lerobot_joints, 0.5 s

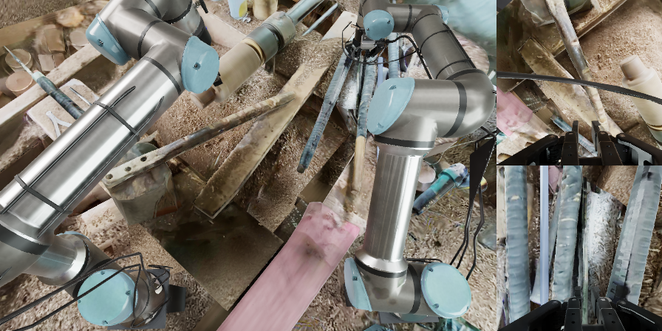R joints 84 -39 53 -103 -100 6, 808 -384 93, -4 -17 -99, 21 96 -17, 18. L joints 54 -88 87 -100 -100 39, 502 130 376, 6 -26 -96, 97 24 -1, 21. Camera -17 48 968, 42 1 -91, -2 -100 -2
{"right_j1.pos": 83.7, "right_j2.pos": -39.1, "right_j3.pos": 53.1, "right_j4.pos": -102.6, "right_j5.pos": -99.9, "right_j6.pos": 6.2, "right_grip.pos": 20, "left_j1.pos": 53.8, "left_j2.pos": -88.0, "left_j3.pos": 86.9, "left_j4.pos": -100.4, "left_j5.pos": -99.8, "left_j6.pos": 39.0, "left_grip.pos": 24}

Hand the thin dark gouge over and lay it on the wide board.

{"right_j1.pos": 83.7, "right_j2.pos": -39.1, "right_j3.pos": 53.1, "right_j4.pos": -102.6, "right_j5.pos": -99.9, "right_j6.pos": 6.2, "right_grip.pos": 21, "left_j1.pos": 52.2, "left_j2.pos": -89.3, "left_j3.pos": 86.9, "left_j4.pos": -99.2, "left_j5.pos": -101.0, "left_j6.pos": 42.2, "left_grip.pos": 24}
